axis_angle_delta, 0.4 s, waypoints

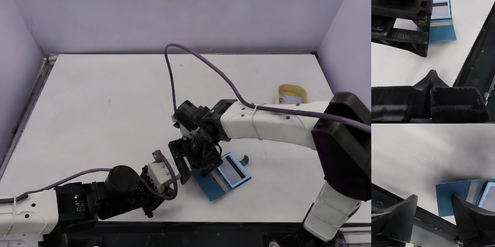R 185 -29 42, 4 29 -96, 41 -88 -25, 62. L 123 32 79, 42 -77 -48, -88 -48 1, 0. Camera -123 2 705, 59 -2 -80, -3 -100 0

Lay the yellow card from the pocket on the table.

right position: -0.1 -1.3 2.1; rotation: -0.17 0.25 -0.95 35.1; gripper: 6.8
left position: -0.3 0.1 -0.4; rotation: 0.61 -0.04 -0.79 1.0
